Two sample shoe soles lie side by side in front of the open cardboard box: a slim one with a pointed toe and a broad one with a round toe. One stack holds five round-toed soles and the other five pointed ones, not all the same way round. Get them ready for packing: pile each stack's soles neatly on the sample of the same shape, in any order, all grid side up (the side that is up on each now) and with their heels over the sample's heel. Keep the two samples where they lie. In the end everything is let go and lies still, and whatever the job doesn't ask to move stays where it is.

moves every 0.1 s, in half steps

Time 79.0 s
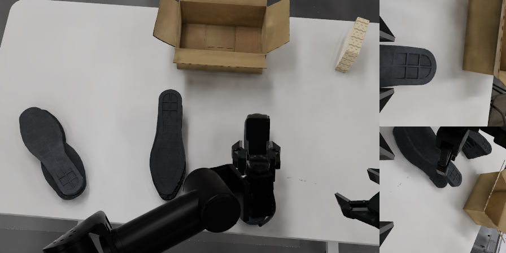C568 R582730312459570558581500558079e628647210 L540755342512574566599489494062e457703267

L510524497
L504518500
L504522500
L502524498
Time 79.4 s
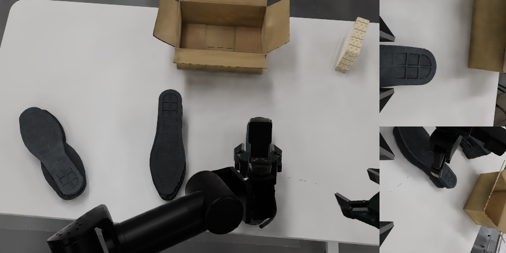C568 R582730312459570558581500558079e628647210 L541760342513574566599490493062e458702269

L500520500
L500516500
L500514500
L500516500
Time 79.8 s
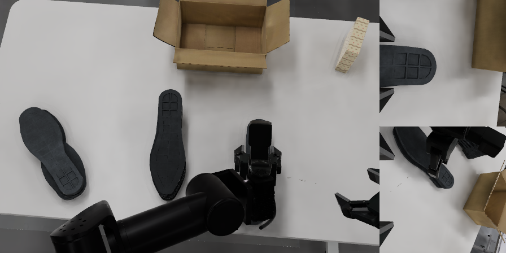C568 R582730312459570558581500558079e628647210 L541763342513574566599490493062e459701271

L498516500
L498510498
L498506498
hold
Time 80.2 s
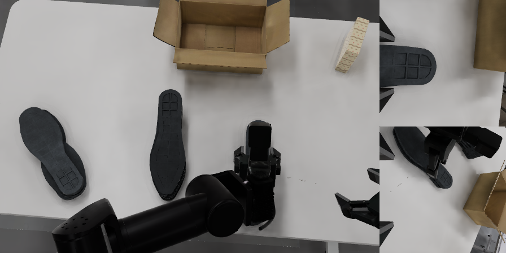C568 R582730312459570558581500558079e628647210 L541764342512574566599490492062e459700271

hold
L498504500500500500518
L498504500500500500518
L498502500500500500516
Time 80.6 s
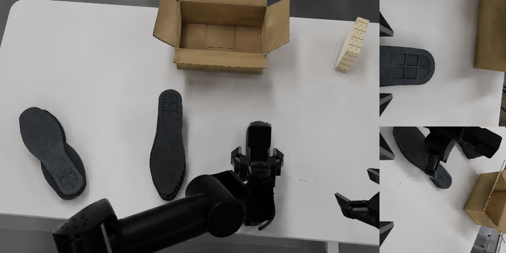C568 R582730312459570558581500558079e628647210 L541764342513574566599490492076e459700271

L498502500500500500505
hold
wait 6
L496470498
L490438497
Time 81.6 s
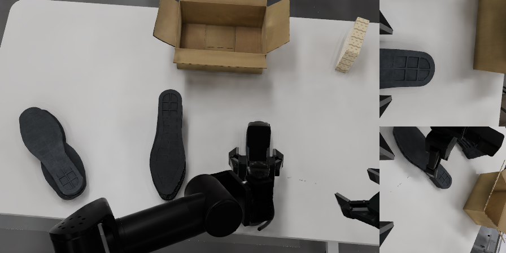C568 R582730312459570558581500558079e628647210 L540763341512574566599490493079e457700272

L472438498502494500500
L452456495502490500500
L437480488500488500500
L435488486500488500500
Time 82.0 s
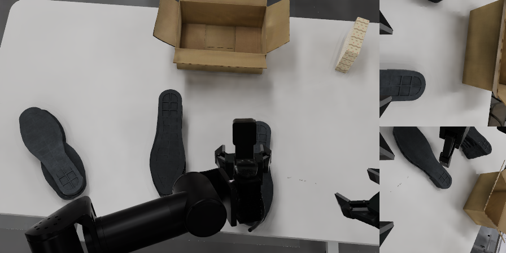C568 R582730312459570558581500558079e628647210 L530754340507574567600491500079e447702272

L435492486502488502500e446506495
L435492486502488502500e446504493
L435494486502490502500
L437494486500490500500
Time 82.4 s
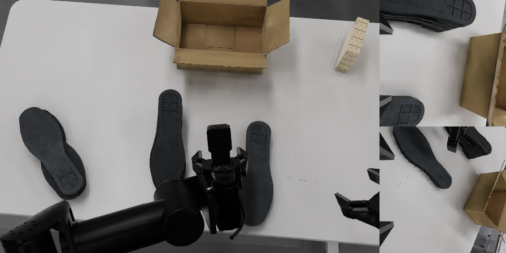C568 R582730312459570558581500558079e628647210 L516752337500573568599492508079e436703270

L433494488500488502500
L433492488500488502500
L435492486500488500500
L433492486502488500500
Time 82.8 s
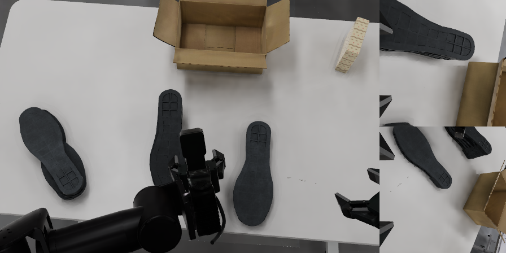C568 R582730312459570558581500558079e628647210 L504751335494573568599493515079e428703267

L433492486502488502500e458510464
L433494486500488502500e462510462
L433494486498488502500
L431494488500488502500
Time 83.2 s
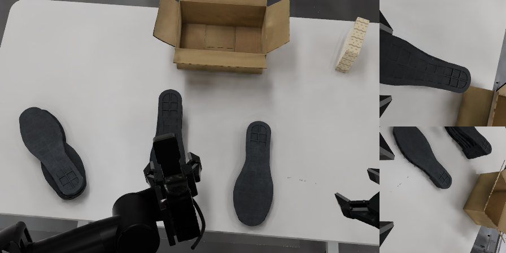C568 R582730312459570558581500558079e628647210 L489750332487573567597495524079e418704260

L433492488502488502500
L433494486500488502500
L433492486500488502500e464500462
L431492488500488502500e465502458
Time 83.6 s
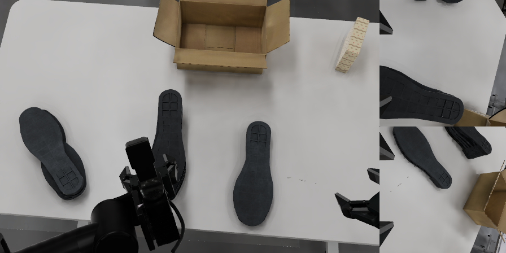C568 R582730312459570558581500558079e628647210 L476748329480572567595496532079e410703255

L431496484500486502500
L429494486500486502500
L433492486500488502500
L431492486500488502500
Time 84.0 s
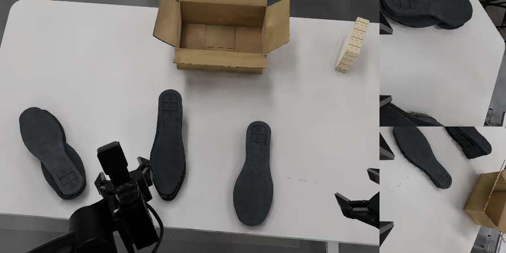C568 R582730312459570558581500558079e628647210 L462747326474572565591497540079e403702247

L431494486500488502500
L429494486500486502500
L431494486500486502500
L433494486500488502500
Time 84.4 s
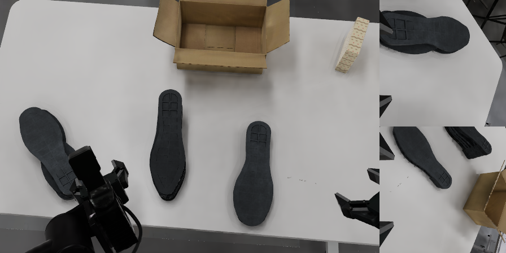C568 R582730312459570558581500558079e628647210 L450746324468571562588498547079e398701241

L457494493500492502500
L466496494500494502500
L465496492500494500500
L461496492500494502500
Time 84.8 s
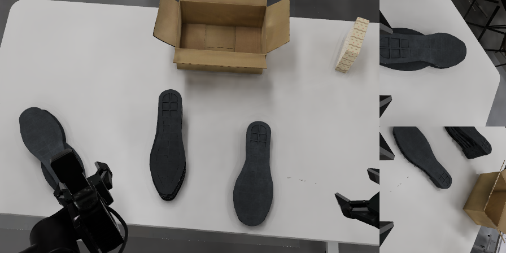C568 R582730312459570558581500558079e628647210 L441746322464571560585499552079e393698237

L472496496
L478496495500496500500
L480496497e501504478
L482498497500496500500e505508476
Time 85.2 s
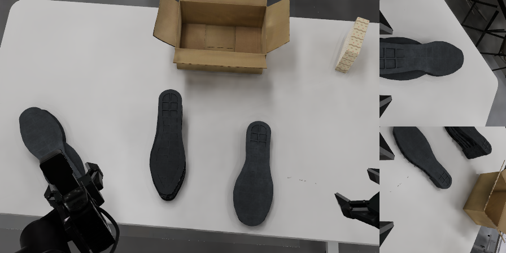C568 R582730312459570558581500558079e628647210 L436745321462571560584500554079e391696235

L484498495
L484496497500496502500
L484496499
L488498499
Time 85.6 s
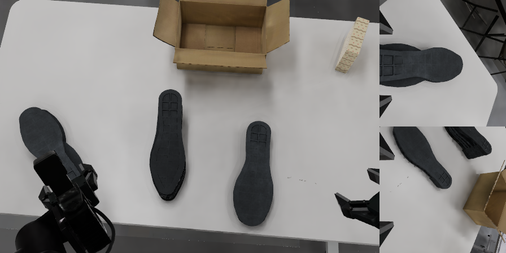C568 R582730312459570558581500558079e628647210 L433745320460571559583500556079e391696233

L494498500e505506486
Le509510487
hold
hold
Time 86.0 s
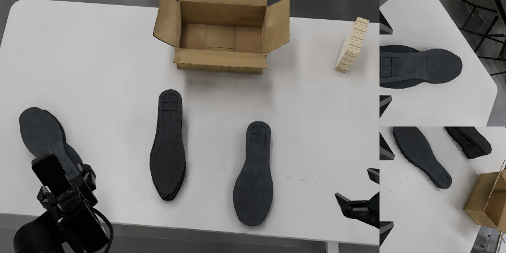C568 R582730312459570558581500558079e628647210 L433745320460571558583500556079e392697231

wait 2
L495514510502498500500
L491528521
L489544523
L491552523502498502500e532526492
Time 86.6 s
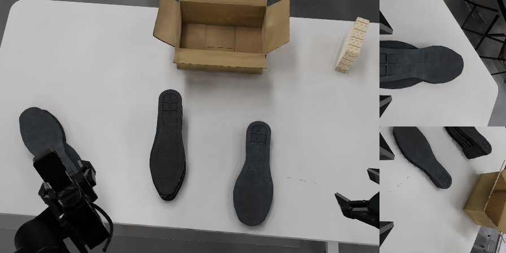C568 R582730312459570558581500558079e628647210 L432751324460570560583499556079e394699231

L493548512e533526484
L494544500
L496530498
L498524498
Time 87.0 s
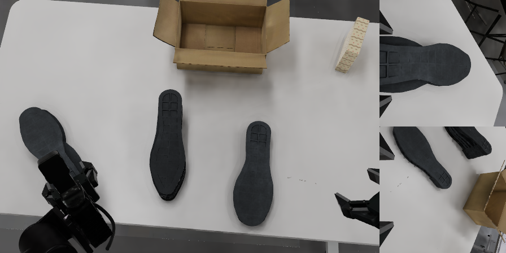C568 R582730312459570558581500558079e628647210 L431758325459569560582500557079e398703229

L500514498
L500508498e513510487
L500504500500500500460e515510487
L498502498498498500460
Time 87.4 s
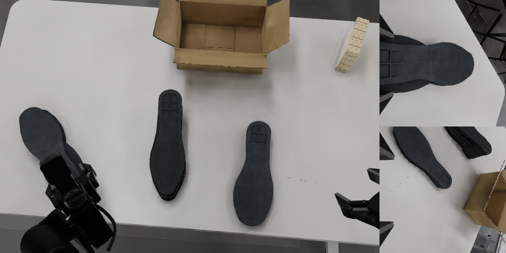C568 R582730312459570558581500558079e628647210 L431759325459569559582500557062e400704227

L498500500498498500460
L500500500500500500472
L500500500500500500472
L498500498500500500472e511508487
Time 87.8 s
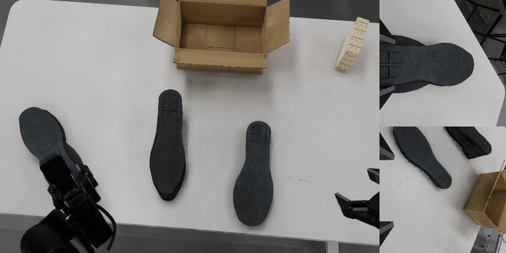C568 R582730312459570558581500558079e628647210 L431759325459569559582500557055e400704227

L498474498e507504486
L498450498
L500432504
L500432504
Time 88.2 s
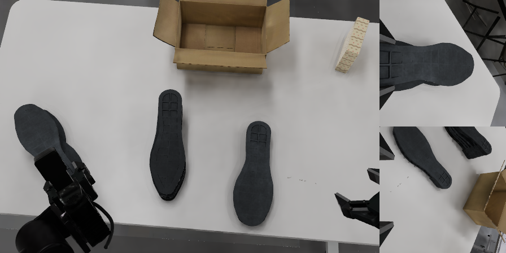C568 R582730312459570558581500558079e628647210 L431750324459570558582500557055e400704226

L500458504e504502496
L498482506e510508491
hold
hold
